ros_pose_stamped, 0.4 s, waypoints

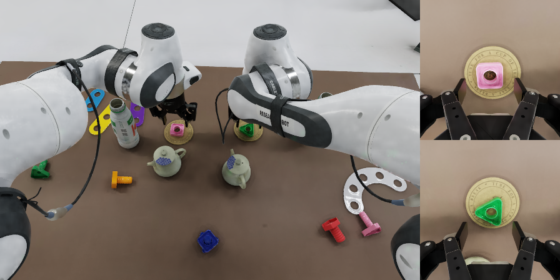R 644 -107 54, -1 0 -100, -3 -100 0, 69. L 644 125 52, 0 0 -100, -9 -100 0, 68. Camera 167 0 762, 51 2 -86, 4 -100 0
right_pose: {position: {x: 0.6443, y: -0.1066, z: 0.0542}, orientation: {x: -1.000, y: 0.017, z: 0.007, w: 0.002}}
right_gripper: {position: 0.0685}
left_pose: {position: {x: 0.6436, y: 0.1245, z: 0.0523}, orientation: {x: 0.999, y: -0.047, z: -0.001, w: 0.000}}
left_gripper: {position: 0.0678}

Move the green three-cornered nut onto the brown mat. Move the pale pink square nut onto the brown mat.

right_pose: {position: {x: 0.6506, y: -0.1042, z: 0.0538}, orientation: {x: -1.000, y: 0.020, z: -0.001, w: -0.001}}
right_gripper: {position: 0.0681}
left_pose: {position: {x: 0.6435, y: 0.1244, z: 0.0523}, orientation: {x: 0.999, y: -0.047, z: -0.001, w: 0.000}}
left_gripper: {position: 0.0684}
